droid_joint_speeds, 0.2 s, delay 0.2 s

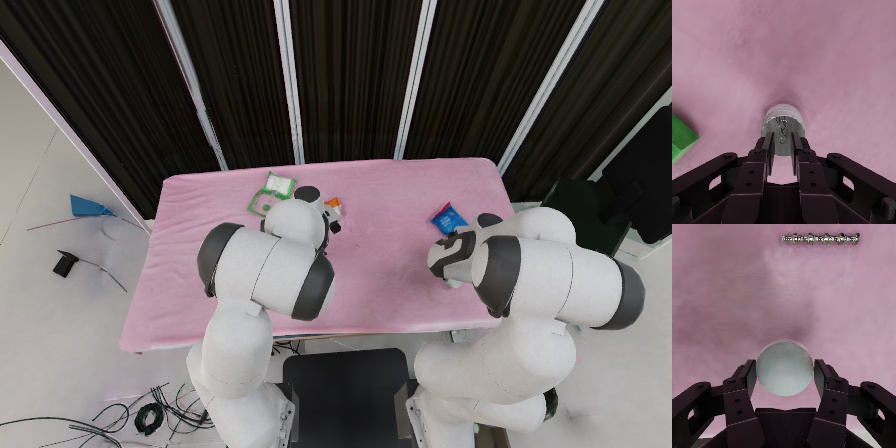R joints -27 2 10 -160 -1 162 -60, 362 -358 72, 0 0 -100, -1 -100 0, 51. L joints -53 19 33 -139 -23 153 11, 468 100 71, 1 0 -100, -85 -53 -1, 16. Camera -115 37 1153, 54 -1 -84, -3 -100 -1

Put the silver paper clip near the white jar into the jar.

[0.00, 0.00, 0.00, 0.00, 0.00, 0.00, 0.00, 0.87, -0.05, 0.18, -0.15, 0.48, 0.08, -0.32, 0.07, 0.74]
